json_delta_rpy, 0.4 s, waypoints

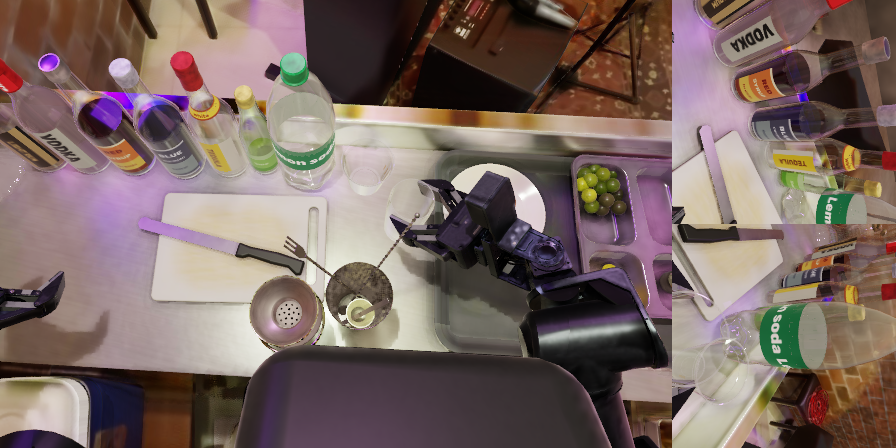R 377 -60 152, 51 72 -47, 82 -58 0, 61. L 260 440 194, 78 -27 -57, -37 -93 -6, 107. Camera 139 32 810, 29 2 -96, 7 -100 0

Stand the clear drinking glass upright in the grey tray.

{"right": {"position": {"x": -85.1, "y": -97.3, "z": -0.7}, "rotation": {"roll": 0.0, "pitch": -0.5, "yaw": 0.1}, "grip": 0.28}}
